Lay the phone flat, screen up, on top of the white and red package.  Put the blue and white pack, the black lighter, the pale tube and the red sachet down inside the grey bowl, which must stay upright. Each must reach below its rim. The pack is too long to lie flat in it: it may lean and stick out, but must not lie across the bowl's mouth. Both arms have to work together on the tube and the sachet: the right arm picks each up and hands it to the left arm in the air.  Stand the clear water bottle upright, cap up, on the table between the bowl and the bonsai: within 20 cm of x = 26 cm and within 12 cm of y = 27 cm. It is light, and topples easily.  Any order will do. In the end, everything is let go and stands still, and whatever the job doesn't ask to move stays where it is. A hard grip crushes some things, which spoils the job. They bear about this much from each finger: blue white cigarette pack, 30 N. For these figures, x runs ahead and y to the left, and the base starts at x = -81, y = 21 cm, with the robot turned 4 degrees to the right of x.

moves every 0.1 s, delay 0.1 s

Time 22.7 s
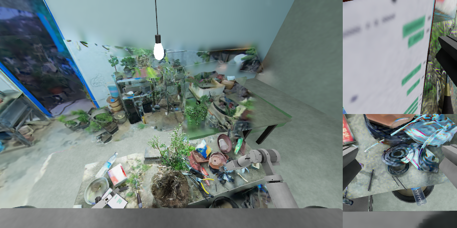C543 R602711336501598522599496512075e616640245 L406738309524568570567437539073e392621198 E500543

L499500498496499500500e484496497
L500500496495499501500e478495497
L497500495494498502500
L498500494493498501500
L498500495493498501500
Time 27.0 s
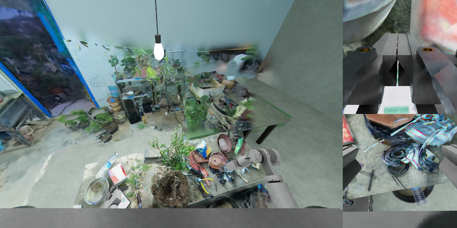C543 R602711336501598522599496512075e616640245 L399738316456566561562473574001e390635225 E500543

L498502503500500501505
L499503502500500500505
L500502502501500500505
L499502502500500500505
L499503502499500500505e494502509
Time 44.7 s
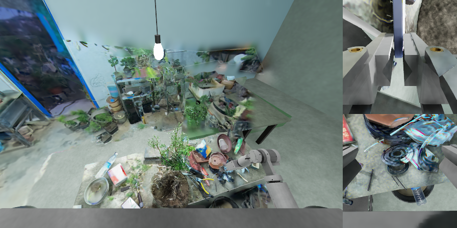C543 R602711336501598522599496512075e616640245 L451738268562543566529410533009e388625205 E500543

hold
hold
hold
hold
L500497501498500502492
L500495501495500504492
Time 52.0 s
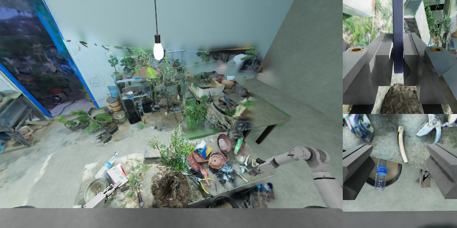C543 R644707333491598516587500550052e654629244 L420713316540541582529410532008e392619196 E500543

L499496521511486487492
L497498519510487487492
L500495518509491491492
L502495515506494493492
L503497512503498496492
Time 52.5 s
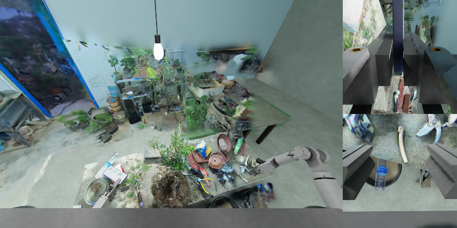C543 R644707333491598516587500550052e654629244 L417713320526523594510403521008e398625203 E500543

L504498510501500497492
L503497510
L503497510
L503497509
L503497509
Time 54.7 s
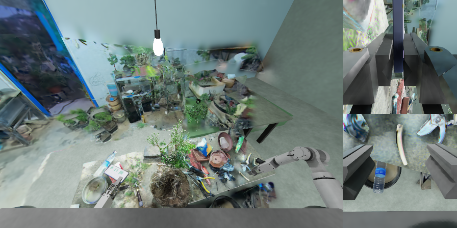C542 R646711335491598516587500550052e656633246 L420717324526521594507402520008e399631208 E500543

R500503500e502507501 L500503500e500505496
R500503501e501505500 L500504500e500504498
R500502501e500503501 L500503500e500503499
R500503500e501504500 L500503500e500504499
R500503500e501505500 L501503500e500504498
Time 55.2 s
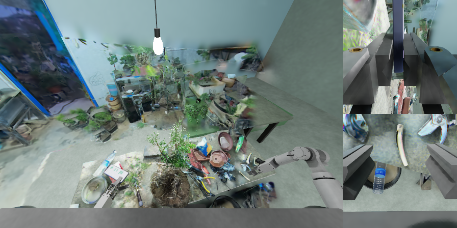C543 R642711332491598516587500550052e652633243 L416717322526521594507402520008e395631205 E500543

R501503500e501506500 L500502500e500504497
R500503500e502507500 L500502500e500505496
R500504500e501505500 L500505499e500505498
R500503500e501504500 L500503500e500504499
R500503500e501505500 L500503500e500504498
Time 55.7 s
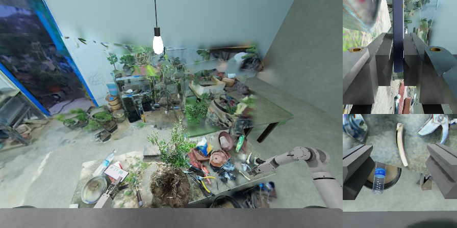C543 R642711332491598516587500550052e652633243 L416716322526521594507402520008e395631205 E500543

R500503500e501506500 L500503500e500505498
R500503499e501506500 L500503500e500505497
R500503500e501504500 L500503500e500503499
Re501501500 Le500501499
Re500501500 Le500501499
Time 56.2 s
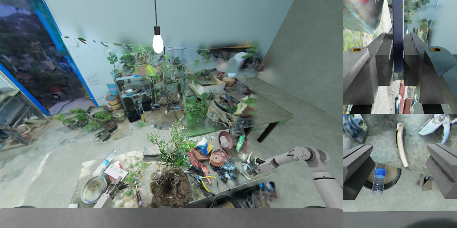C543 R642708330491598516587500550052e652630242 L416713321526521594507402520008e395628204 E500543

Re500501500 Le500501499
Re500501500 Le500501499
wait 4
L499501500
L498502501
L498503501
L498503500e488502503
L498503501e486502503
L495504500
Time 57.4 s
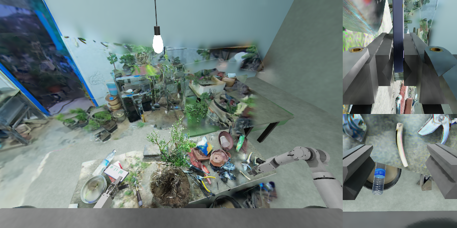C543 R642708330491598516587500550052e652630242 L416714322526520594507402519008e393629205 E500543

L497504501
L498504501
L499504501
L499504500e490503505
L499504500e488503505
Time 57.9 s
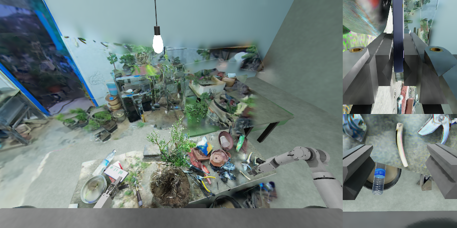C543 R642708330491598516587500550052e652630242 L415716322526520594508402519008e390629207 E500543

L499504500
L500503500
L499504500
L499505500
L500504500
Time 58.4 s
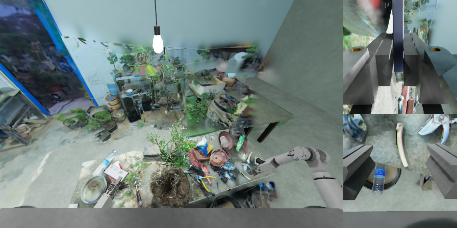C543 R642708330491598516587500550052e652630242 L415717322526520594508402518008e388630208 E500543

L500500500
L500500500
hold
hold
hold
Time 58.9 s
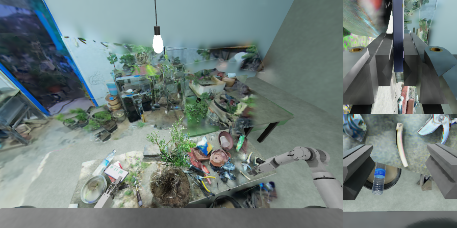C543 R642708330491598516587500550052e652630242 L415717322526520594508402518008e388631209 E500543

L500502500500500500514
L500504500500500501509
L500505500500500500517
L499506499500500500511
L499506499500500500511e492504508
L499505500500500500505e490504508
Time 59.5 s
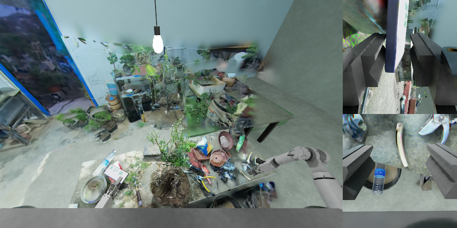C543 R642708330491598516587500550052e652630242 L415720322526521594507402519026e388631211 E500543

L498503500
L499502499
hold
hold
hold
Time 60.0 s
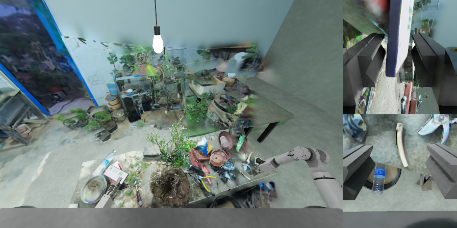C543 R642708330491598516587500550052e652630242 L415720321526521594507402519027e385631211 E500543

L498499494
L497498489
L495497480
L493495474
L495495478498502504500e486487481
L498496484496503507500e483484478
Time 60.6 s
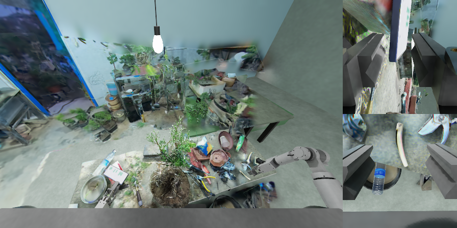C543 R642708330491598516587500550052e652630242 L413717313527521594510402519027e383627204 E500543

L499495488492505511500
L502493488489508516500
L502492486487509519500
L504491487486510521500
L504493487485510522518
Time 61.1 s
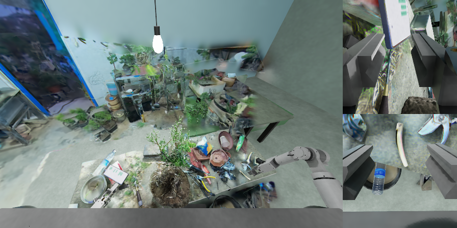C543 R642708330491598516587500550052e652630242 L414713307529547583543416533027e381614189 E500543

L504497489485510521518
L505507490484510521524
L506507498486510521515
L507508500486510521526
L507508502486510522520
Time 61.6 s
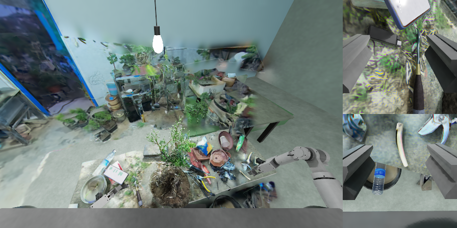C543 R642708330491598516587500550052e652630242 L417715304517578561578451540060e391611186 E500543

L507507503487511523513
L507507503487511522500e502533536
L506506504488509519500e502533539
L505505505490508517500
L503504502493505511500
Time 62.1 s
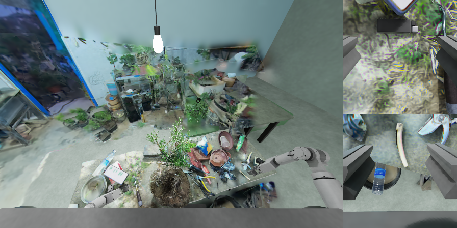C543 R642708330491598516587500550052e652630242 L419718305493591540595494531073e393624200 E500543

L503502502496503506500e492514522
L502501502499502503500e487510514
hold
hold
hold
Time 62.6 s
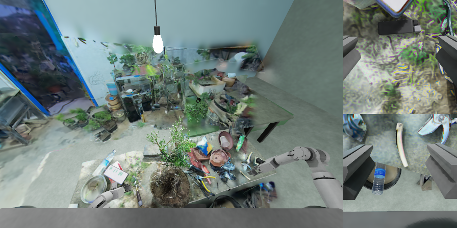C543 R642708330491598516587500550052e652630242 L420718306489592537596500528073e392630209 E500543

hold
L499508504499498500500
L498514508499497500500
L498522514500497500500e483514525
L497529514e476515531
L496525512
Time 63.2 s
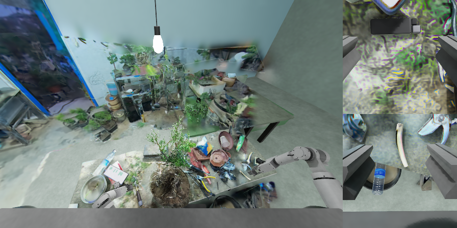C543 R642708330491598516587500550052e652630242 L420728309488593536595500532073e390632215 E500543

L497519510
L499510505e488505513
L500502501e489503508
hold
hold
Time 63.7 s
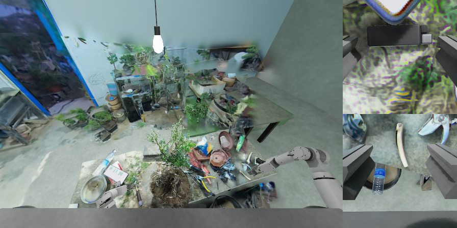C543 R642708330491598516587500550052e652630242 L419733311488593536595500532073e384635222 E500543

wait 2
L500502502500499499500
L500502503
L499502503500499500500e486504514
L499503503500498500500e483504518
L498502503
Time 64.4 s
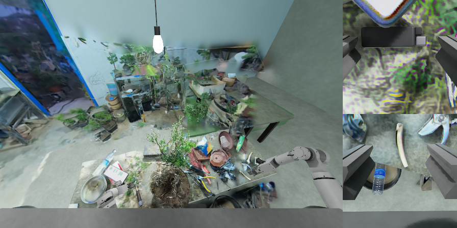C543 R642708330491598516587500550052e652630242 L419733313488593536594499534073e382636225 E500543

L499502502
L499503502e489502511
L499503502e487502514
L499504502
L499503502
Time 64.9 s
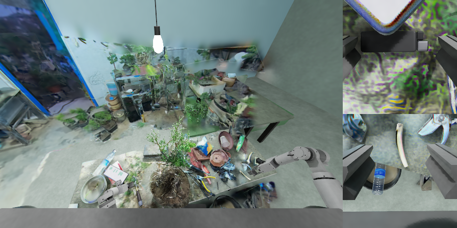C543 R642708330491598516587500550052e652630242 L419735313488593535594499534073e377637230 E500543

L500503501
L500504501e492501510
L499504502e490502512
L498502502
L500501500500500500484
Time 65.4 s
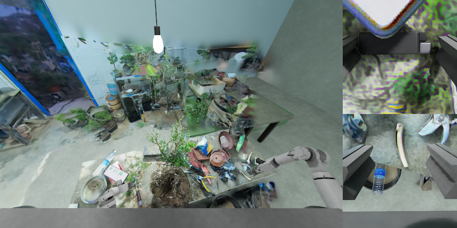C543 R642708330491598516587500550052e652630242 L419736314488593536594499534073e375637233 E500543

L500500500500499500484
L500500500500500500488
L500501500500500500492e495501505
L500501500500500500492e495501505
L500500501500500500492
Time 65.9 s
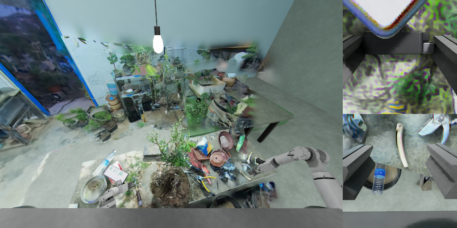C543 R642708330491598516587500550052e652630242 L419736314488593536594499534066e374637234 E500543

hold
hold
L502497494
L505493489
L506483484
L505475478
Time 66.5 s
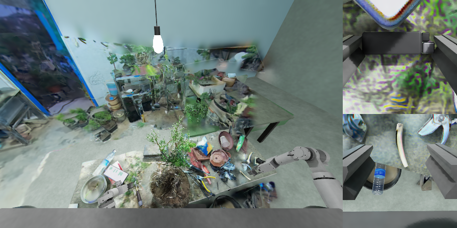C543 R642708330491598516587500550052e652630242 L420732311488593536594499535066e373636231 E500543

L499463481
L492452483e486492486
L479459489498498499490e480492491
L468469493496498499490
L457482500494496498490
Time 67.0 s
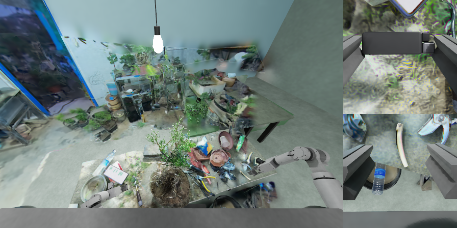C543 R642708330491598516587500550052e652630242 L414711303489594533593498536066e366632225 E500543

L447494504493495497490
L443498507492494496490
L443499507492494496490e470491507
L447502507493495497490e475491507
L452506507493495498490
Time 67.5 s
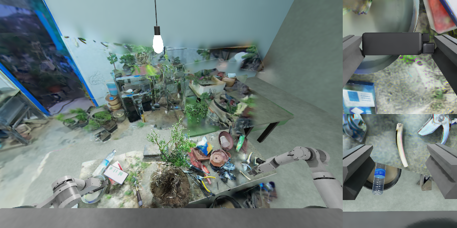C543 R642708330491598516587500550052e652630242 L384710306492598518589499545066e352628227 E500543

L471518504495497498490
L484528504
L496531501
L500531500
L501525500
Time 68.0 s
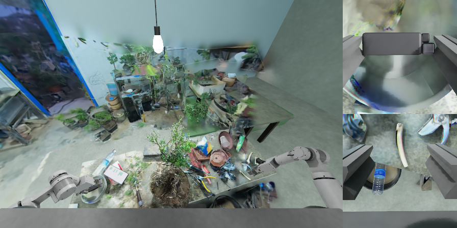C543 R642708330491598516587500550052e652630242 L375724307493599513588500547066e347626229 E500543

L500518500
L501509501e507504500
L501502501e505503499
hold
hold
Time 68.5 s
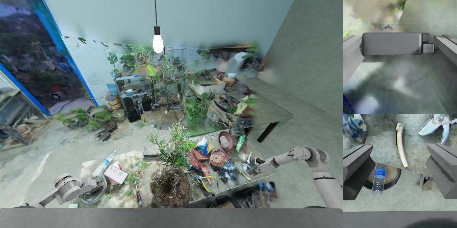C543 R642708330491598516587500550052e652630242 L375729307493599513588500547066e349627228 E500543

hold
R498507503499501500486 L501500500500500500514
R496513507499501500486 L500500500500500500509
R492524513498502499484 L500495500500500500507
R490532517497503499495 L500489500
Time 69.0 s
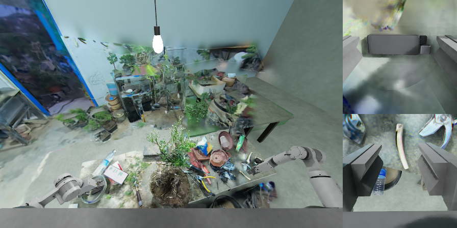C543 R641714333492599514588500548035e650632245 L375728308493599514588500547072e349627228 E500543

R491532514 L500477499500499500494
R496530508 L501467499500499500494
R497525504 L508467493500497497472
R498519503 L516469489500494495476
R499510502 L521476484500492494484e516502480
